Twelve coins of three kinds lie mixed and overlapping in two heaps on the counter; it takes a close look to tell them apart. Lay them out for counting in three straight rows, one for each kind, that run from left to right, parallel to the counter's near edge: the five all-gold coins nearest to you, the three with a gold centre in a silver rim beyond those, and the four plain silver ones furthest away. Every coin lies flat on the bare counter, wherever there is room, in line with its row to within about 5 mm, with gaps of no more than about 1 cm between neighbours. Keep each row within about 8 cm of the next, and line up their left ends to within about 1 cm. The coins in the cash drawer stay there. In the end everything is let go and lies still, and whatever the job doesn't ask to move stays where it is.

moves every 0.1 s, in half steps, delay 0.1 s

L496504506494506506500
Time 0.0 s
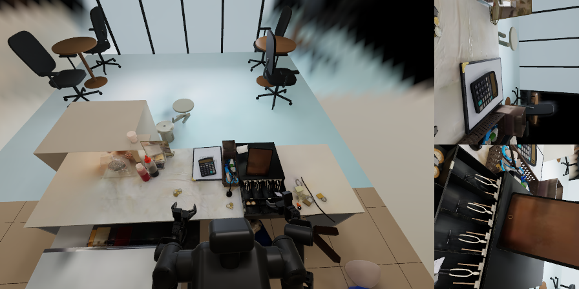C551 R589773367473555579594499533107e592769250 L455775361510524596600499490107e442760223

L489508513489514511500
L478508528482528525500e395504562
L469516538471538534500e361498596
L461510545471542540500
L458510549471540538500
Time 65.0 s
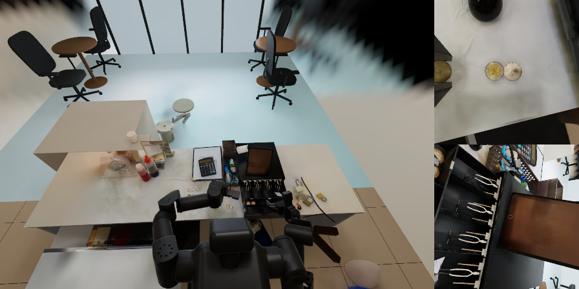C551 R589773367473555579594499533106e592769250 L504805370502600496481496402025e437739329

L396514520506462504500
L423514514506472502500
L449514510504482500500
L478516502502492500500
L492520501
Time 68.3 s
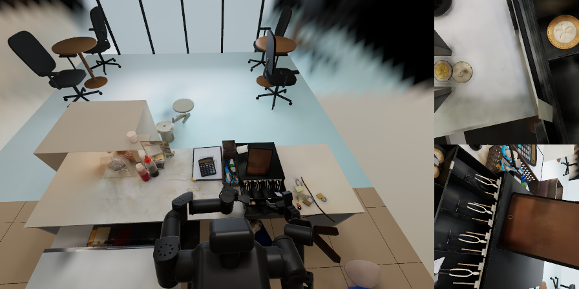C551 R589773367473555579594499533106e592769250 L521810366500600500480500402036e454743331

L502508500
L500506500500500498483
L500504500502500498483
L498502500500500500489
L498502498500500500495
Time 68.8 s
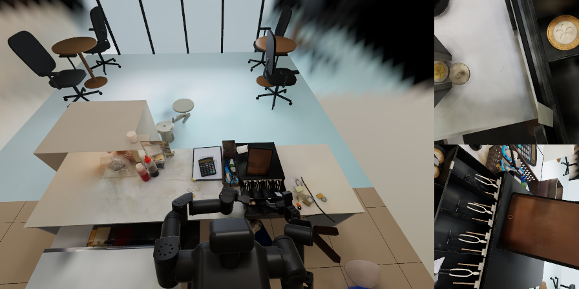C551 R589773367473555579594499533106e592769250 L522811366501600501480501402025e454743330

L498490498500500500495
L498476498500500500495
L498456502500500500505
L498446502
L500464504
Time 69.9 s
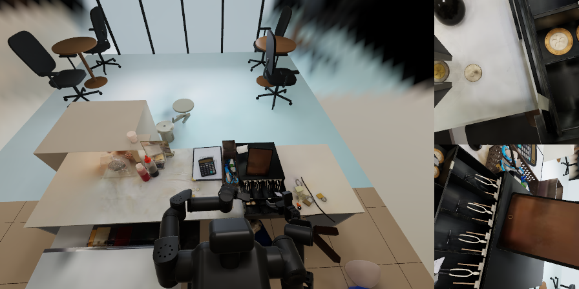C551 R589773367473555579594499533106e592769250 L519803367500600500481500402025e450739332

L403506535500486500500
L389508542500484500500
L393508538500484500500
L393508538502484500500
L393510538502484500500
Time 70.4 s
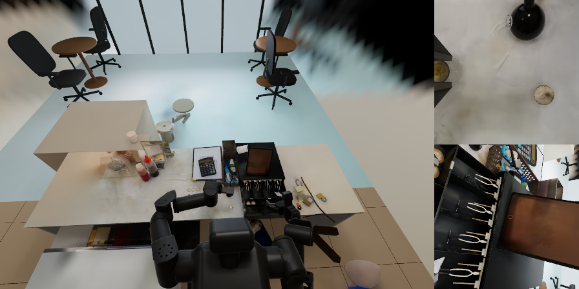C551 R589773367473555579594499533106e592769250 L494805376500600500493500400025e433738328

L391512538500484498500
L389514540500484500500
L416514530500488500500
L446512520500492500500
L475516508
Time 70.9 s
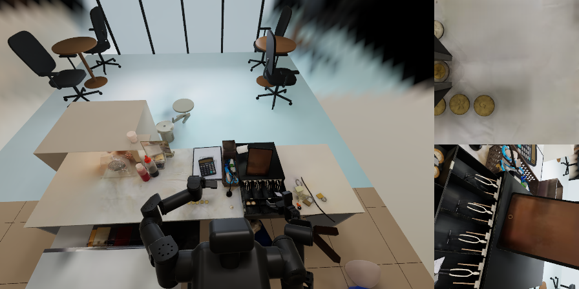C551 R589773367473555579594499533106e592769250 L470808384500600500505500400025e421738322

L490518503
L500514500500500500514
L502506502500500500507
hold
hold
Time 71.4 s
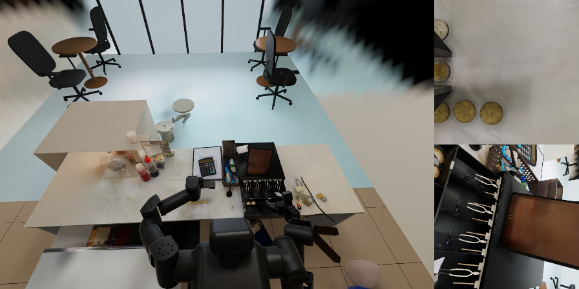C551 R589773367473555579594499533106e592769250 L467811385500600500506500400033e420738322

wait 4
L500488500
L500478500
L518474495502502500504
L535480489
L580478472500510500500
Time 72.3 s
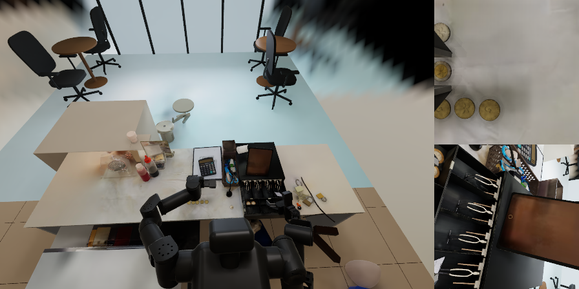C551 R589773367473555579594499533106e592769250 L470808384500600501506501400034e422737323

L611472462500516500500
L625474457500518498500
L621480459500516500500
L619486459500516500500
L621488459500518500500
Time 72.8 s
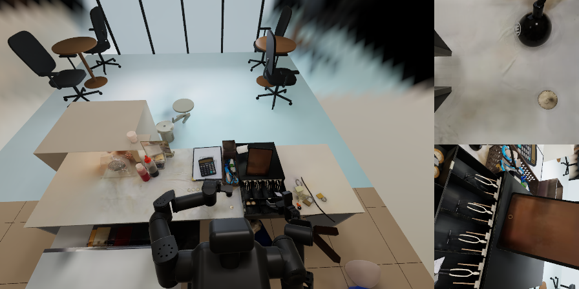C551 R589773367473555579594499533106e592769250 L498802375500600500494500400036e436738329

L619494459500516500500
L619496461500514502500
L587498468500512502500
L558498480500508500500
L521500493
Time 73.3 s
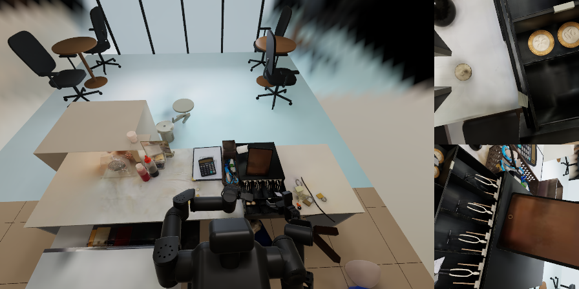C551 R589773367473555579594499533106e592769250 L525801365501600500481500402036e456738333

L506500498
hold
hold
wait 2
L498526498
L498550498
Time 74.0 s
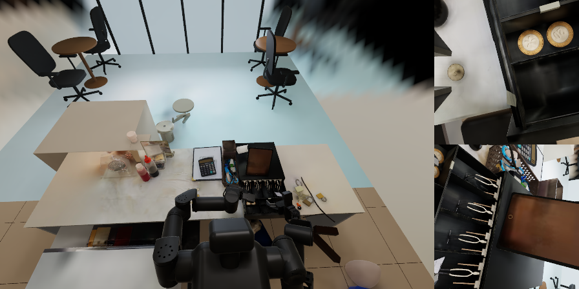C551 R589773367473555579594499533106e592769250 L527802365501600500480500402036e458739333

L500546498
L502530498
L502518500
L500514500
L502508502
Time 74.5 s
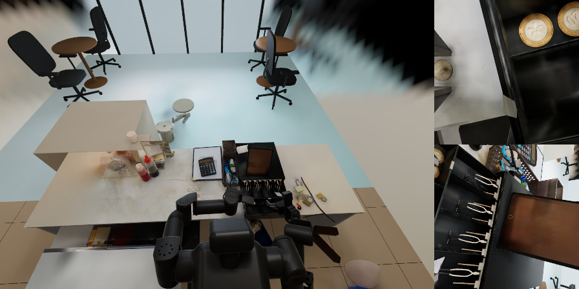C551 R589773367473555579594499533106e592769250 L527811364500600500480500402036e459743330

L502508502
L502504502502500500484
L500502502502500500484
L500502498500500500489
hold
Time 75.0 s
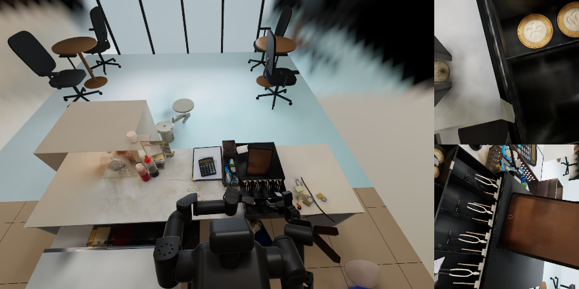C551 R589773367473555579594499533106e592769250 L527811365501600501480501402024e459744330

L498490500
L498476500
L498456502500500500506
L498446502e495478514
L500464504
